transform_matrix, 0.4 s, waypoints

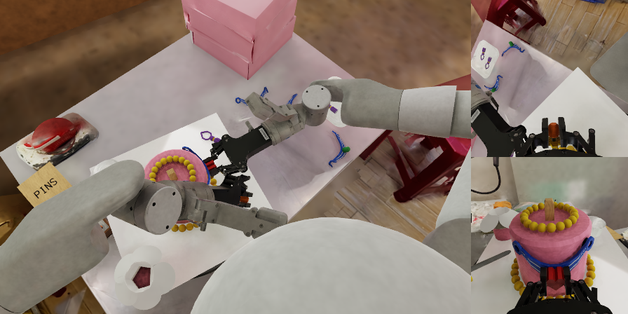R 366 -43 272, -1 99 -16, 100 1 -1, 22. L 259 -62 307, -1 -59 -80, -69 59 -42, 13. Camera 108 37 897, 37 -19 -91, -47 -89 0
right matrix: 0.011 1.000 -0.015 0.366 0.160 0.013 0.987 -0.043 0.987 -0.013 -0.160 0.272; gripper: 0.022
left matrix: -0.722 -0.692 -0.014 0.259 -0.551 0.587 -0.593 -0.062 0.418 -0.421 -0.805 0.307; gripper: 0.013

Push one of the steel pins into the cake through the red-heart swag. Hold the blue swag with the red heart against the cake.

right matrix: 0.015 1.000 -0.019 0.364 0.161 0.016 0.987 -0.042 0.987 -0.018 -0.161 0.271; gripper: 0.008
left matrix: -0.721 -0.693 -0.014 0.260 -0.552 0.587 -0.592 -0.060 0.418 -0.419 -0.806 0.306; gripper: 0.000
